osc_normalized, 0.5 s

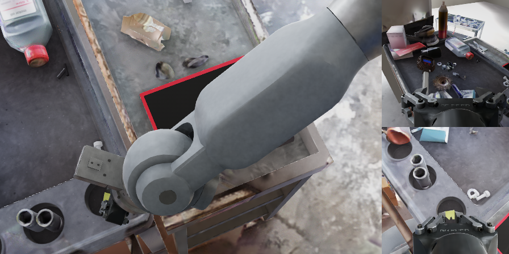R 265 131 9, 15 34 -93, 91 -42 -1, 19. L 291 455 174, 73 -33 -59, -38 -92 5, 102. Camera 79 25 865, 31 -6 -95, -18 -98 0

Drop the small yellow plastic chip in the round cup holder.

[0.003, -0.001, -0.037, 0.005, 0.007, 0.004, 0.33, 0.000, 0.000, 0.000, 0.000, 0.000, 0.000, -1.00]
